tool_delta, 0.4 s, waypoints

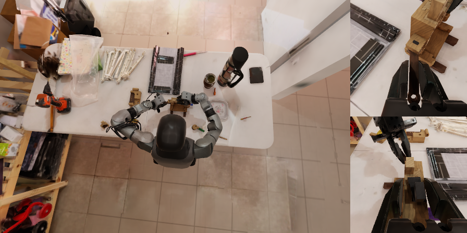R 13 928 315, -87 49 9, 10 0 100, 32. L -76 967 306, 68 66 32, 43 0 -90, 14. Camera 1044, -1 98 21, 100 1 0

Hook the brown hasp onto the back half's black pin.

R500499500500500500485 L502512501528500476486
